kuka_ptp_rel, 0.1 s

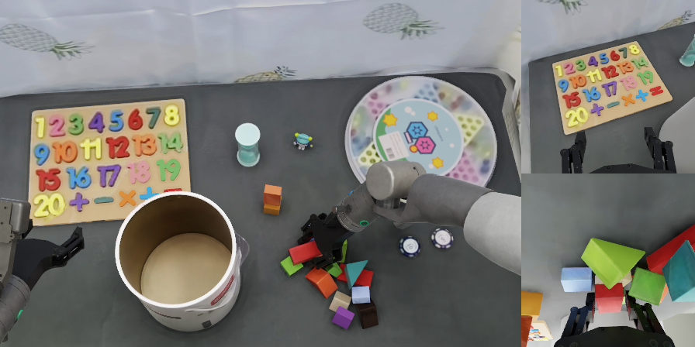R joints 78 22 -128 -58 -128 6 -46, 436 -75 28, -14 47 -87, -97 -24 3, 37. L joints 9 26 -18 -115 -10 56 -32, 463 329 195, 77 -21 -61, -26 -96 0, 72. Camera 135 41 1149, 38 -4 -92, -10 -100 0

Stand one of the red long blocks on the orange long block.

R: PTP_REL {A1 -0.10, A2 0.01, A3 0.04, A4 0.23, A5 0.05, A6 0.37, A7 -0.14}
R: GRIP(17.7)
